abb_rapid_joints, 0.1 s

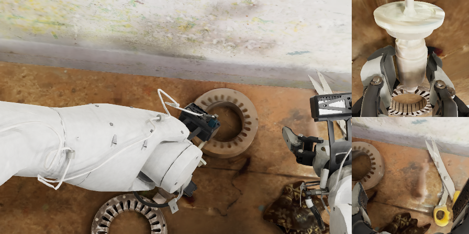R joints -90 -74 91 -126 -74 0 64, 450 -248 158, 79 12 -61, 16 -99 2, 120. L joints -16 -92 46 -85 -50 24 -30, 363 -6 34, 4 -8 -100, -56 -83 5, 38. Camera 177 -20 1003, 30 2 -95, 7 -100 0
T_ROB_R: MoveAbsJ [-90.2,-73.5,91.4,-126.4,-73.9,0.0,64.2], vmax, fine, tool0;
T_ROB_R: g_MoveTo 120.2;
T_ROB_L: MoveAbsJ [-15.9,-91.6,46.0,-84.6,-50.4,24.4,-30.3], vmax, fine, tool0;
T_ROB_L: g_MoveTo 38.2;

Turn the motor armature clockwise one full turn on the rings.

T_ROB_L: MoveAbsJ [-14.2,-85.8,45.8,-83.2,-49.2,13.4,-31.3], vmax, fine, tool0;
T_ROB_L: g_MoveTo 27.3;
